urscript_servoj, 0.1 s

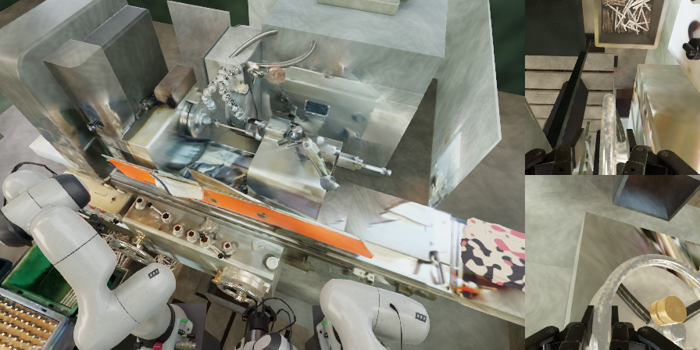R joints -16 -75 147 -145 8 169 -49, 113 -12 -133, 80 0 -60, 0 100 -1, 21. L joints 45 49 7 -98 -19 116 -8, 352 684 -50, -14 -49 -86, 95 -30 2, 48. Camera -146 -50 1169, 57 2 -82, 2 -100 -2
servoj([-0.2732, -1.3027, 2.5607, -2.5234, 0.1470, 2.9540, -0.8556]) # right
rq_move(193) # right
servoj([0.7874, 0.8635, 0.1248, -1.7059, -0.3303, 2.0271, -0.1381]) # left
rq_move(115) # left

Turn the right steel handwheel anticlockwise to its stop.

servoj([-0.2520, -1.2529, 2.5312, -2.5555, 0.1275, 2.9066, -0.8864]) # right
rq_move(208) # right
